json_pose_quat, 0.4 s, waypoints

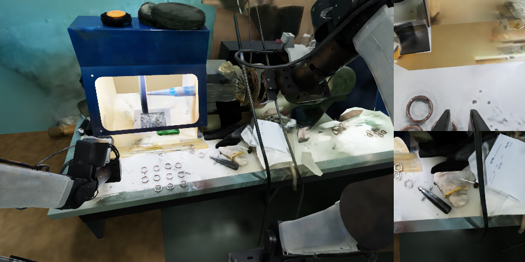R 277 -288 323, 48 2 -88, 1 -100 -1, 98. L 329 176 46, 76 -2 -65, -1 -100 1, 14. Camera -84 -3 569, 72 -17 -68, -16 -98 8
{"right": {"position": [0.277, -0.288, 0.323], "rotation": [0.007, -0.969, -0.005, -0.247], "gripper": 0.098}, "left": {"position": [0.329, 0.176, 0.046], "rotation": [0.008, 0.908, -0.004, 0.420], "gripper": 0.014}}

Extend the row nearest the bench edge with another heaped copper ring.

{"right": {"rotation": [0.007, -0.969, -0.005, -0.248]}, "left": {"position": [0.326, 0.181, 0.015], "rotation": [-0.001, 0.918, -0.001, 0.396], "gripper": 0.013}}
